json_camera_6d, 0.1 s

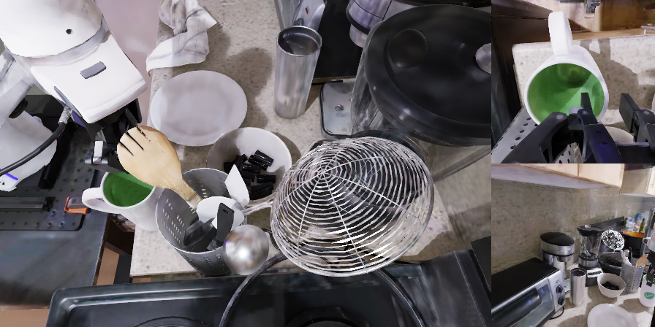R -171 -10 451, 2 53 85, 2 -85 53, 34. Camera 546, -1 -48 -88
{"arm": {"position": [-0.171, -0.010, 0.451], "rotation": [-1.000, -0.005, 0.021, 0.015, -0.846, 0.533], "gripper": 0.034}}

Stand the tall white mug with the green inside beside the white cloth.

{"arm": {"position": [-0.174, -0.001, 0.469], "rotation": [-1.000, -0.014, 0.022, 0.023, -0.847, 0.531], "gripper": 0.034}}
